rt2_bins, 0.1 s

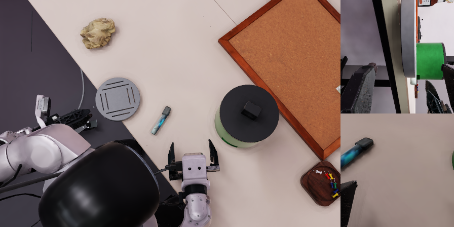R 210 14 45, 53 76 -38, 83 -55 4, 82. L 55 238 9, 98 -17 -13, 11 -9 99, 52. Camera 97 -49 931, 13 17 -98, 79 -61 0

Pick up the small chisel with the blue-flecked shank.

0 125 138 128 126 130 135 0 128 128 128 128 128 128 99
